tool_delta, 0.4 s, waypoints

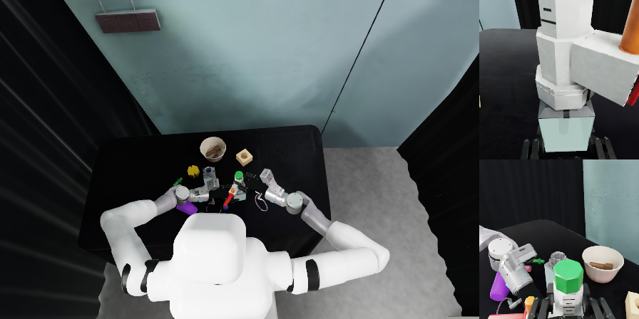R 7 1099 516, -83 20 51, 52 0 85, 35. L -16 1268 515, 92 36 18, 19 0 -98, 56. Camera 1296, 1 87 49, 100 -1 0

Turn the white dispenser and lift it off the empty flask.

R500506502538500491465 L500499500497500501459
